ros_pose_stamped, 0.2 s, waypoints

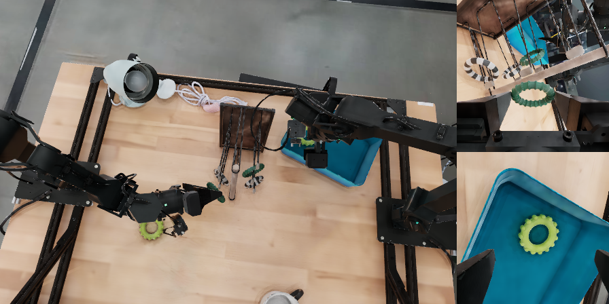R 183 -175 125, 32 5 -95, 94 8 32, 79. L -11 62 136, 36 -89 -29, -26 -40 88, 62. Camera -168 18 910, 32 2 -95, 11 -99 2
right_pose: {position: {x: 0.1831, y: -0.1753, z: 0.1252}, orientation: {x: 0.666, y: 0.727, z: 0.128, w: 0.101}}
right_gripper: {position: 0.0794}
left_pose: {position: {x: -0.0111, y: 0.0617, z: 0.1363}, orientation: {x: 0.804, y: -0.006, z: 0.227, w: 0.549}}
left_gripper: {position: 0.0625}

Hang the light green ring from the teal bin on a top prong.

right_pose: {position: {x: 0.2164, y: -0.2017, z: 0.1052}, orientation: {x: 0.808, y: 0.588, z: 0.034, w: -0.007}}
right_gripper: {position: 0.0798}
left_pose: {position: {x: -0.0088, y: 0.0600, z: 0.1363}, orientation: {x: 0.805, y: -0.007, z: 0.226, w: 0.549}}
left_gripper: {position: 0.0222}
